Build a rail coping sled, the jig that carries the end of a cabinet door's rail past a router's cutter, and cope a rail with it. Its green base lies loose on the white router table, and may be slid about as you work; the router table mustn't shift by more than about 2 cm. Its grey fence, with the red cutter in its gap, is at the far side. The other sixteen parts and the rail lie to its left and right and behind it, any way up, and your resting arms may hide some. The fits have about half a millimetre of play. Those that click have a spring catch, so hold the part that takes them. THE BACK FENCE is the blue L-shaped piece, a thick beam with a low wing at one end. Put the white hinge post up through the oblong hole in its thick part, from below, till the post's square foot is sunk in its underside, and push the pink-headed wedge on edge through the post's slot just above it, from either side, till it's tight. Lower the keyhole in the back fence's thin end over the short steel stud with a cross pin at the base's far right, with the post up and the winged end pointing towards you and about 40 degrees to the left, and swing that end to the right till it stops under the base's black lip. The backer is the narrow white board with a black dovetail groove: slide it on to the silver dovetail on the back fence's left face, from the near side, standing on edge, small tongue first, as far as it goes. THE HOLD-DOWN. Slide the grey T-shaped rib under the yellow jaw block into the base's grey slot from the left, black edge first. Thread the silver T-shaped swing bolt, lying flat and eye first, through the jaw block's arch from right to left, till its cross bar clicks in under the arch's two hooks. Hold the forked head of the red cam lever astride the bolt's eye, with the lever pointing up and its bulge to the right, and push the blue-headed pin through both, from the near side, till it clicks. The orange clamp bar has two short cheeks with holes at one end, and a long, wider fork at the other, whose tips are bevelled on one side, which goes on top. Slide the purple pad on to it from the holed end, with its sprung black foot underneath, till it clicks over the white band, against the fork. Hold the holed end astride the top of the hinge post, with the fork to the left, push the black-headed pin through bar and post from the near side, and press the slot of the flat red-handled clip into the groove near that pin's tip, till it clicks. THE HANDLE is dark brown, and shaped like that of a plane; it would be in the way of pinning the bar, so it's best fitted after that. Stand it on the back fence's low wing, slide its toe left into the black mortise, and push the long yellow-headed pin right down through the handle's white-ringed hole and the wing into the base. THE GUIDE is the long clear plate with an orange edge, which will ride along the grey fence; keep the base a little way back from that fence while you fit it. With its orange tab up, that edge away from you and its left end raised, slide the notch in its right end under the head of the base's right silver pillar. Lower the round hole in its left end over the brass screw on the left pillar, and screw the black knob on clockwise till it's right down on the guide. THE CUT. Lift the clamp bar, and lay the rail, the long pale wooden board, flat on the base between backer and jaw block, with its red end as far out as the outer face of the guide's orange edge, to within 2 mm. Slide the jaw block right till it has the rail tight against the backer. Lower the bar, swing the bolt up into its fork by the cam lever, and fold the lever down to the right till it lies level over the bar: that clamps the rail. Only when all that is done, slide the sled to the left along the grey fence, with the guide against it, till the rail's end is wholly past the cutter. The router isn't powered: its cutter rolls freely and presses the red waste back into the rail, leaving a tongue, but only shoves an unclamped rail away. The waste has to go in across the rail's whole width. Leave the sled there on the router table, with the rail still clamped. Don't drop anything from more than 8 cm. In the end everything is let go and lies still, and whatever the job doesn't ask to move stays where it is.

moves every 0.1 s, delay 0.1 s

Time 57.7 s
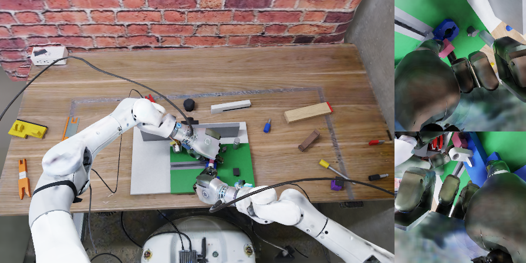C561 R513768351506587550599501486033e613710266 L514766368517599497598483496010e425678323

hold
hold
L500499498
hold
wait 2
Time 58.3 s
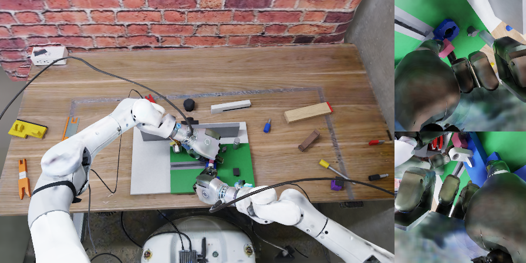C561 R513768351506587550599501486033e613710266 L514766368517599498598483496010e425678323

L500499493
L500500491
L500500492
L501500492
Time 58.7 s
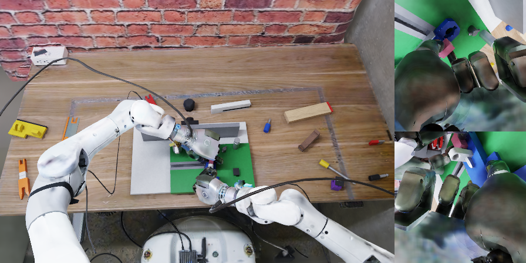C561 R513768351505587550599501487033e613710266 L513765367517599499598483496010e423678322

L501500492
R501500502 L501501492
R502500502 L501501492
R502501502 L502501492
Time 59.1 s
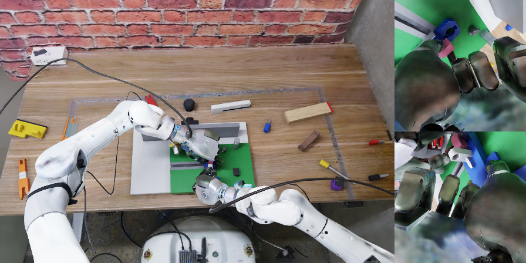C561 R512768351505587549599501487033e613710266 L513765367517599499598483496010e422679322

R502501502 L502501492
R502500502 L502501491
R502500502 L500500500500500500493
R502501502
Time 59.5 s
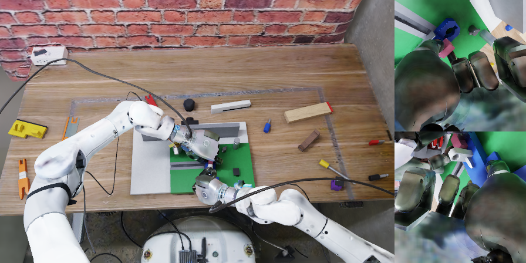C561 R512768351505587549599501487033e613710266 L513765367517599499598483497010e421679322

R502501502
R502501502
R502501502
R502501502
R502501502
R502501502
R502500502
R502500502
R502501502
R502501502
R501500501
R500500500
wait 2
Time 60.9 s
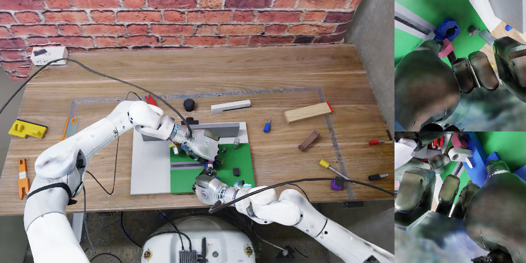C561 R512768351505587550599501487033e613710266 L513765367517599499598483497010e422679322

R501500500500500500519 L500500499500500500522
R501500500500500500519 L500500499500500500522
R500500500500500500516 L500500499500500500514
L498501504
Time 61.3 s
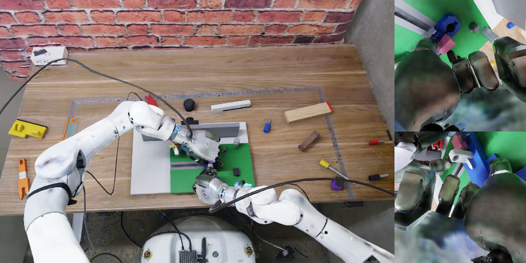C561 R513768351506587550599501486044e613710266 L514765366517598498598483496025e422679322

L498501504
L499501503
L499500502
hold
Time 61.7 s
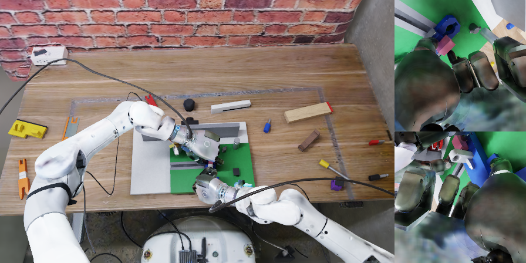C561 R513768351506587550599501486046e613710266 L513765366517599499598483496026e421679322

hold
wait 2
L500492500
L499485500
L499480501
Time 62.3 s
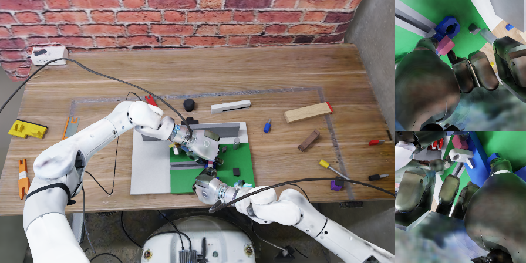C561 R513768351506587550599501486046e613710266 L513764366517599499599483497026e421678321

L499479502
L499479501
L499479501
L486480501499496499500
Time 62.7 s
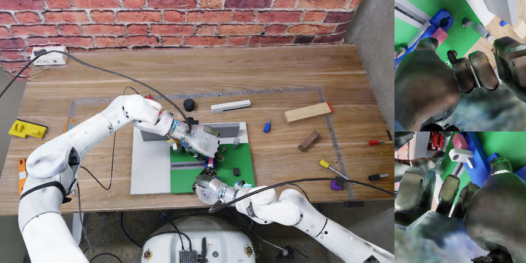C561 R512768351506587550599501486046e613710266 L513756366517599499598483497026e417675321

L472482501497491498500
L464485502497489499500
L478492500498494500500
L480490499498494499500
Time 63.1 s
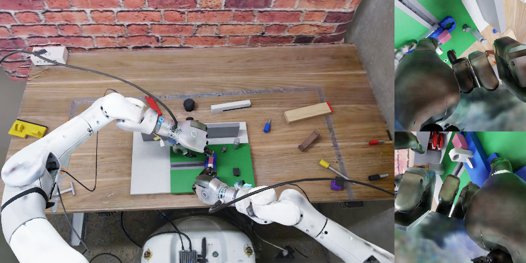C561 R512768351506587550599501486046e613710266 L503750367519598497598481508026e407673316

L474486498496491498500
L464485500496489498500
L478492500498494499500
L479492499498494499500
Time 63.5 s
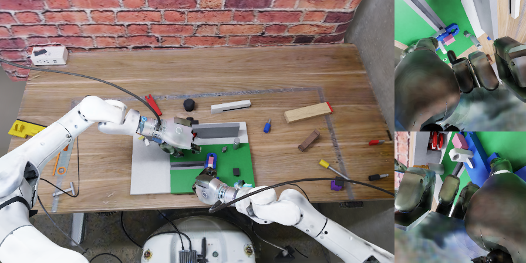C561 R512768351506587550599501486046e613710266 L493745366522597495596480520026e398670309

L474487498497491498500
L464485501497488499500
L478491500498493500500
L479491499498494499500
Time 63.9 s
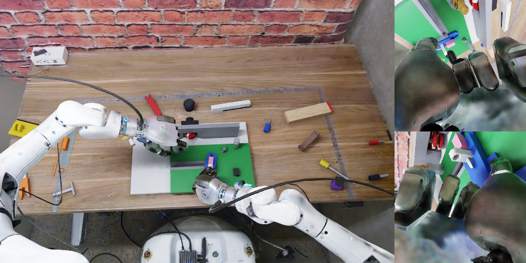C561 R512768351506587550599501486046e613710266 L482740366524597494592479533026e390668301

L474486499497492498500
L465485501497489499500
L479490501498493499500e489498483
L479490500498493499500e490498483
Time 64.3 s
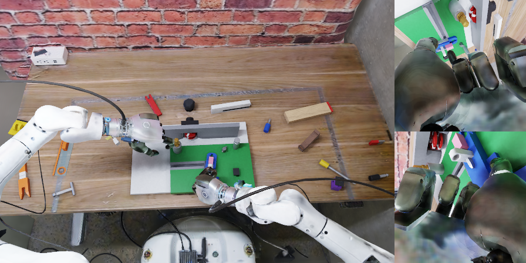C561 R512768351506587550599501486046e613710266 L472736365527596493587479544026e385665293

L474487498497491498500
L465486500496489498500
L478491500498494499500
L478491499498494500500
